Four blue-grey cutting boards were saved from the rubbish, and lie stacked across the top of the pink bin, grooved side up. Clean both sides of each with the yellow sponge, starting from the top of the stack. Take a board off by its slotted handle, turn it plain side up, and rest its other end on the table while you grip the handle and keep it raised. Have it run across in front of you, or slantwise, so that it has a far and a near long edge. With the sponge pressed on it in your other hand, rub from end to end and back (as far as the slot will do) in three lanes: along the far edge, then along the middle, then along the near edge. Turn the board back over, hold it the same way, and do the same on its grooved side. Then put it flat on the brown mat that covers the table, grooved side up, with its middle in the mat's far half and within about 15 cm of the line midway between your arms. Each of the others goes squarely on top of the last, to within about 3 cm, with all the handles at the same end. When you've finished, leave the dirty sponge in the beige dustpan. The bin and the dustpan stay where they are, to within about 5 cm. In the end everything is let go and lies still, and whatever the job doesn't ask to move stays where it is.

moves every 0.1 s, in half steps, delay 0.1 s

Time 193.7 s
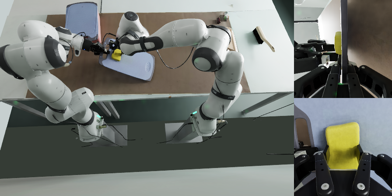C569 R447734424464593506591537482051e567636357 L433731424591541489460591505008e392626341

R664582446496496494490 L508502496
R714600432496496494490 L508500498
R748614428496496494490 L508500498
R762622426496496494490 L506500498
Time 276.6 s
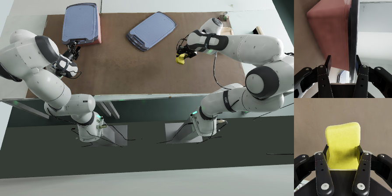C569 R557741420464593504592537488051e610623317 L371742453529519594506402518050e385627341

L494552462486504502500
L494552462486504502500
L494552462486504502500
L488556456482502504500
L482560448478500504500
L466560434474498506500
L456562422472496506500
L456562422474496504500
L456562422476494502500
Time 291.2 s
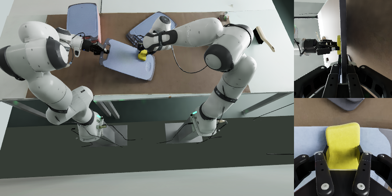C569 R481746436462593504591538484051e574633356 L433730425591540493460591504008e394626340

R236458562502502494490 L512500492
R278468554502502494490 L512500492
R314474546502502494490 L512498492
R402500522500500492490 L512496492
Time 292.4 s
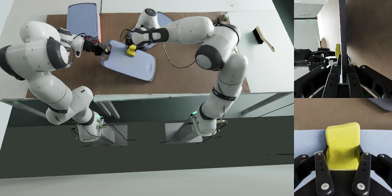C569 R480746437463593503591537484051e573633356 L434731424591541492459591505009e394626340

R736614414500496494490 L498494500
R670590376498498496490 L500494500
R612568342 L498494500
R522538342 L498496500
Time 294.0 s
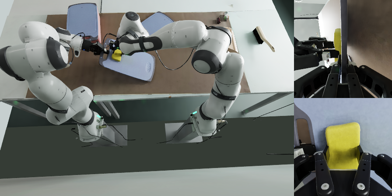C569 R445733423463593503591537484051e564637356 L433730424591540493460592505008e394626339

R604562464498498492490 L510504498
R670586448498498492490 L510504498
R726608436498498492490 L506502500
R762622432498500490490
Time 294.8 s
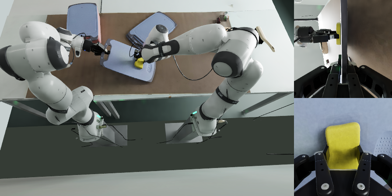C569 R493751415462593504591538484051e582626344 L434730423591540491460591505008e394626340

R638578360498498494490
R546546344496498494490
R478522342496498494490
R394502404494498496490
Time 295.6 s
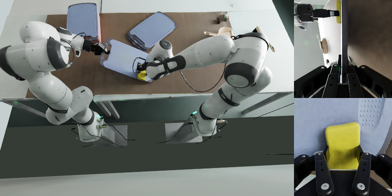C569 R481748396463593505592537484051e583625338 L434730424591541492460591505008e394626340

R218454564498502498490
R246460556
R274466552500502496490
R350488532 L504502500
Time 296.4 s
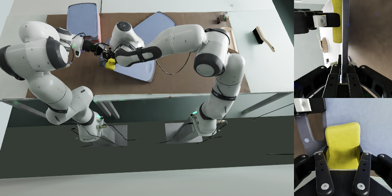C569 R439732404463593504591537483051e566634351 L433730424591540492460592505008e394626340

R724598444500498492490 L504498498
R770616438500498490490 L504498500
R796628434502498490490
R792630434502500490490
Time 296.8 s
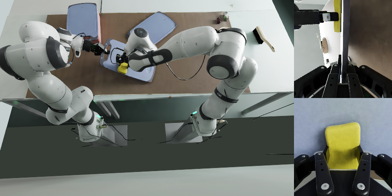C569 R467743399463593503591537484051e577628343 L434730424591540492460592505009e394626340

R776624436502500492490
R724604444500500494490
R676586454
R596564478500498496490
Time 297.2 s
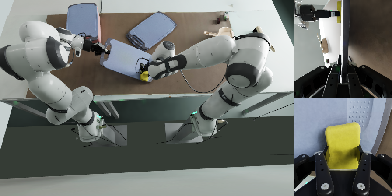C569 R502757393463593504591537483051e588623334 L434730424591540492460592505009e394626340

R530550494502498500490
R502536500
R496530500
R496526500
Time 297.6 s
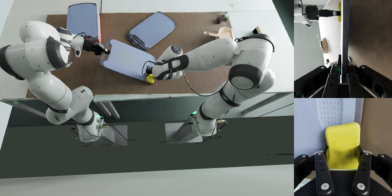C569 R504759392462592505591538484051e590623333 L434730424591540492460592505008e394626340

R496526500
R496526500
R496526500
R496526500
R496526500
R496526500
R496526500
R496526500
R496526500
R496526500
R496526500
R496526500
R496526500
R496526500
R496526500
R506512502
R516496502
R550462514 L498486498
R584428524 L500472498
R624414542 L500438498502506504492
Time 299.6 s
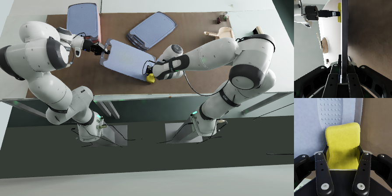C569 R507757395463593505592537485051e594623330 L434729424591540492460591504008e395626339

R650410550500498500490 L498408498502510504492
R664426556 L498380498504522512492
R666446558 L498362494506536516492
R662464562500494500490 L500348492508552520492
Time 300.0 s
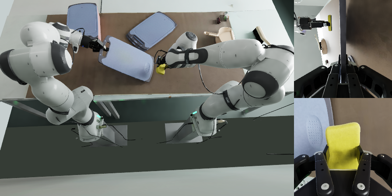C569 R529744406463593505591538485051e605623320 L433719423587548488453588509008e400625333

R654478564500494498490 L500346494510564524492
R632488558500494498490 L498348498514572528492
R612490552498494498490 L496350502518576530492
R576492538498494498490 L496354508524580530492
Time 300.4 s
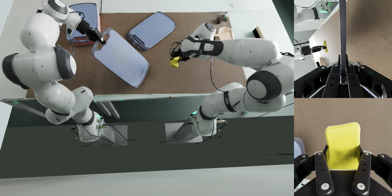C569 R551741417463593506591538486051e610624316 L433698421568566468443575533008e404625329

R552494526498494498490 L494358514526582528492
R528498514498496498490 L490366522534586526492
R516504504496496498490 L486374530538590522492
R510506500496496498490 L484388538544592518492
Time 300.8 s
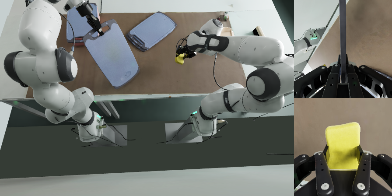C569 R556740420462592507591538486051e610624316 L433679421536585462448552568008e405625329

R510506500496494498490 L484398544550594516492
R510506500496494498490 L486416546556596510492
R510506500496496498490 L486428544560600508492
R508506502 L486450540566604500492
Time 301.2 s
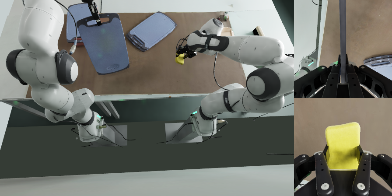C569 R558740420463593506592538487051e610624316 L434665426512597481491520597008e407625325

R502506502 L482464532570608496492
R498506502 L478488520570612486492
R494504500 L476508508566616480492
R494502500 L482532498560616468492
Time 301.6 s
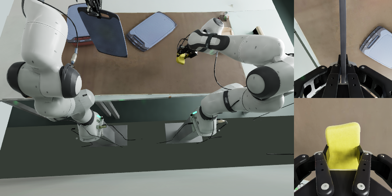C569 R558741420463593505592537487051e610623317 L434662430513599506540489591007e410626313

R496500500 L488550496554614460492
L494568496548610452492
L500580496542604448492
L506594498534596444492
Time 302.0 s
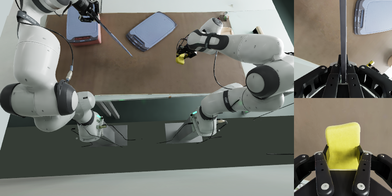C569 R558741420463593504592537487051e610623318 L431673427545588513577454545007e405627300

L512602500528588440492
L516614502522576438492
L518624508516566436492
R482500504 L520632510510556436492
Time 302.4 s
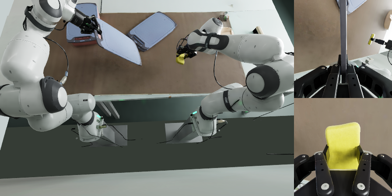C569 R558741420463593504592537487051e610623318 L431689423568573502572432513007e398626305

R464502510 L520634510504550436492
R412514526 L520628510502542442492
R366526544 L518618514500534448492
R322550560 L516602516498526458492
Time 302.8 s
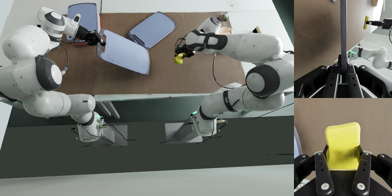C569 R550740422462593505592538489051e607623323 L432712421584553487553415498007e393624322

R298574568 L514588516498520466492
R316588566 L512568518500514476492
R340590564496504498490 L512552520500510482492
R386572552496506500490 L508542518502508488492
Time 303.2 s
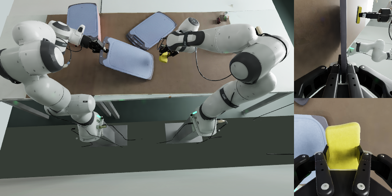C569 R523749429464593504593536491051e594624339 L433725422588543482543410497007e391625337

R420548542498506502490 L508538514502506492492
R452522526500508504490 L506530512500506494492
R472502514500508506490 L504526512500506496492
R482494504500508506490 L504522512500506498492
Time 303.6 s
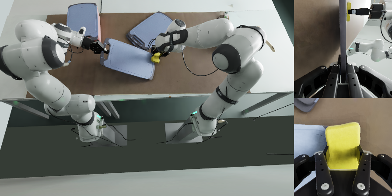C569 R514756434465594503593535490051e584627350 L433727422589541482541409497007e391626341

R486492500500508506490 L504522512500506498492
R488494498500506506490 L504522512500506498492
R488494498500506506490 L504522512500506498492
R490494500500504504490 L504522512500506498492
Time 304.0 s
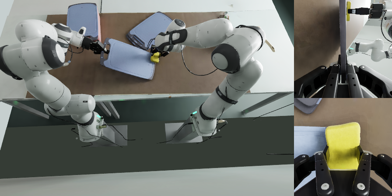C569 R513756434464593503593536488051e584627350 L434727422589541482541409496008e391626342

R496496500 L502520510
L502516506
R502498502 L500512502
R504498502 L500506498
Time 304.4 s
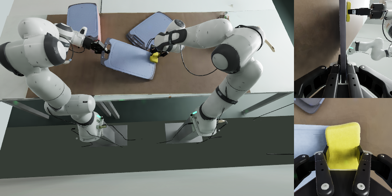C569 R512756434463593504592537488051e584627350 L434729424590539480539408495008e391627345

L498502496
L498500494
L498500494
L498500494
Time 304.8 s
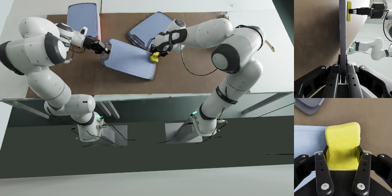C569 R513755434463593504592537487051e584627350 L434730424590539480539408496008e390628346

L498500494
L498500494
L498500494
L498500494
L498500494
L498500494
L498500494
L498502496
L498502498
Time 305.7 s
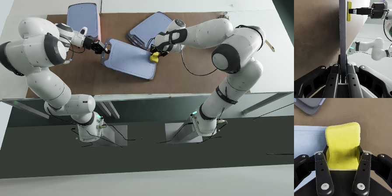C569 R513755434463593504592537487051e584627350 L434729424589540480540408495008e391627345

L498504498
L498504500
L498504500
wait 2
R490526504502500500490
R478554510504498502490
R480554508502498500490
R486552508500500496490
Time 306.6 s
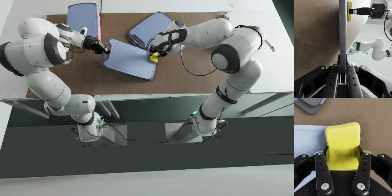C569 R511758433462592504592538489051e583628351 L434730423589541480540409495008e391627345

R452528514
R418510518496502498490
R356488528
R308472536
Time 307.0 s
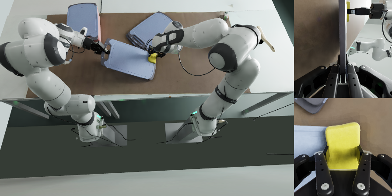C569 R505756435462592504592538488051e580629353 L434730423589541480541409496009e391627345

R262460546500502496490
R234454554 L504496502
R232452558502502494490 L504496502
R236452562502502496490 L504496502
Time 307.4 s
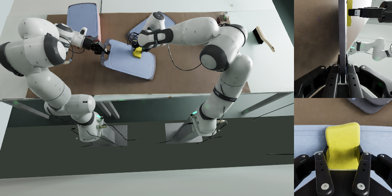C569 R471742438462592504592538488051e570635358 L433730423589541480541409496009e391627345

R278464556502504494490 L504496502
R316472548502504494490 L504496502
R404500526500502494490 L504496502
R476520504500500494490 L504496502
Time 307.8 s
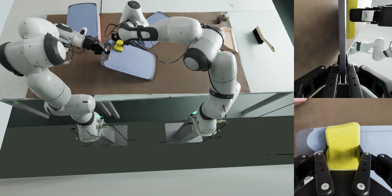C569 R444731442462593503592538488051e559643363 L433730423589541480541409496009e391627345

R566550482498500494490 L504496502
R632566464498500492490 L504496502
R696590450498500494490 L500496502
R740608438 L498492504
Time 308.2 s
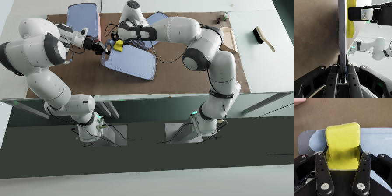C569 R454736442463593503592537488051e562641362 L434731423589541479541409496009e391627345

R764620438 L498492506
R772626440502500496490 L498490506
R750618436 L498490504
R728608432 L496492504
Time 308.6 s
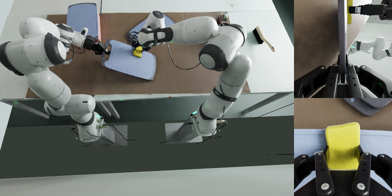C569 R491750437463593503592537488051e576631355 L434731423589541479541409495009e391628346

R662586392 L496494504
R606566356498500498490 L496496502
R516534352 L496496502
R454512362 L496498502
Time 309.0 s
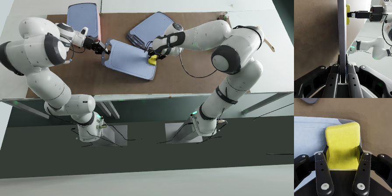C569 R509758422462593503592538488051e584627347 L434730423589541479540409495009e391628346

R380496424 L496500502
R328488482
R284472530
R254464556500502498490 L504502500
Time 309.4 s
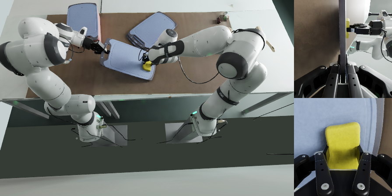C569 R491751415462593504592538489051e581627345 L433730423589540479540409495008e390628346

R244458566 L504502500
R242456564500504496490 L506502500
R274464554500504496490 L508502498
R302472546502504494490 L508502498
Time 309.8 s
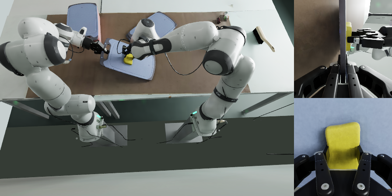C569 R458737421462593504592538488051e570632352 L433730424589540480540409495008e390628346

R382496528500502494490 L508502498
R446514512 L508502498
R538542492498500494490 L508502498
R606558476498500494490 L508502498
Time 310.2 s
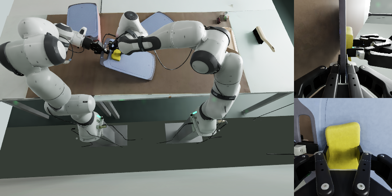C569 R447734423463593503592537488051e565636355 L433730424589540480540409495008e390628346

R670580462498500494490 L506500498
R720600450
R750614448
R764624446502502494490
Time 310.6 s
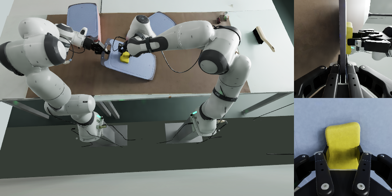C569 R468741420463593503592537488051e573631351 L434730423589540480540409495008e391628346

R752618450
R738610450502500494490
R682590410500498496490
R630572372
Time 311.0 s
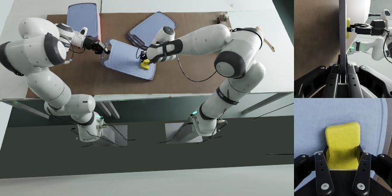C569 R502755415463593503592537488051e585625342 L434730423589540480540409495008e391627345

R540540356498500498490
R474518350 L496504500
R390498406 L496506500
R332488464 L496506498
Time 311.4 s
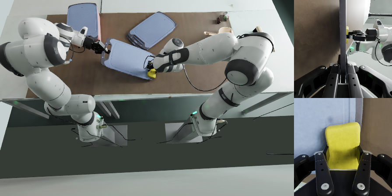C569 R501756397463593504592537488051e587624337 L435729424589541480540409495008e391627345

R278470516 L496506498
R240462548 L496506498
R224454560496504500490 L496506498
R218450564 L498506498
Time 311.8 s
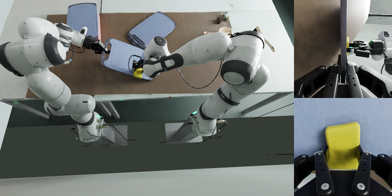C569 R469743400463593505592537489051e578627342 L434729424589540480540409496008e391627345

R244456556498504498490 L500504498
R270462550500504498490 L502504500
R348486532 L504504500
R412504518500502496490 L504502500
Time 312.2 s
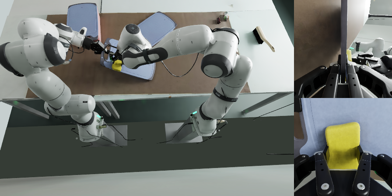C569 R442732404463593504592538488051e568633350 L434729423589540481540409496008e390627345

R512534496498500494490 L504502500
R588552480498500492490 L504502500
R660574468500500492490 L504502500
R718596456500500494490
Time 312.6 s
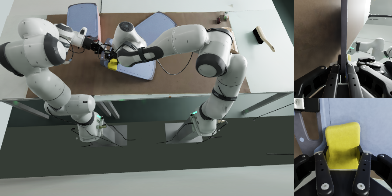C569 R445734404464593503592536488051e568633349 L434730423589541480541409496009e391627345

R760612452
R784624448502500494490
R778624450502500494490
R764618450
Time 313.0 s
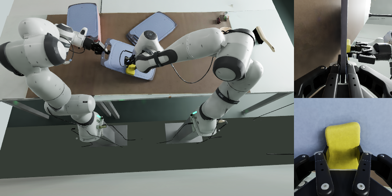C569 R484749398463593503592537488051e583625339 L434730423589541480541409496009e391627345

R710598458502502496490
R664580468
R586560488502502500490
R524546504
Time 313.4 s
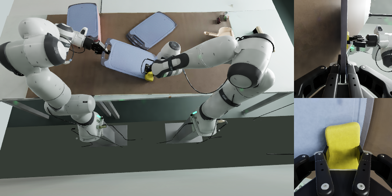C569 R506758395463593504592537488051e590623334 L434730424589541480541409495009e391627345

R496534508
R488528508 L496500498
R490524508 L496500498
R490524508 L496500498
